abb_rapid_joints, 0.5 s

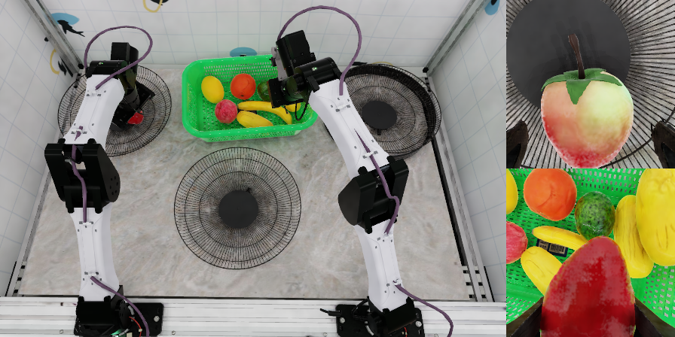R joints 25 139 143 -62 0 7, 540 -75 150, 48 19 -86, 29 -95 -5, 47. L joints 0 144 134 -66 -13 -56, 541 343 60, 24 22 -94, 84 -54 9, 86. Camera -1 -5 857, 42 0 -91, 1 -100 0
T_ROB_R: MoveAbsJ [24.9,139.4,142.7,-62.2,0.2,6.6], vmax, fine, tool0;
T_ROB_R: g_MoveTo 47.1;
T_ROB_L: MoveAbsJ [-0.5,143.8,134.0,-66.5,-12.6,-56.0], vmax, fine, tool0;
T_ROB_L: g_MoveTo 86.1;

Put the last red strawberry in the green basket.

T_ROB_R: MoveAbsJ [25.4,145.1,135.4,-49.9,1.6,3.5], vmax, fine, tool0;
T_ROB_R: g_MoveTo 3.0;
T_ROB_L: MoveAbsJ [0.5,145.7,134.5,-65.0,-12.4,-54.7], vmax, fine, tool0;
T_ROB_L: g_MoveTo 26.8;
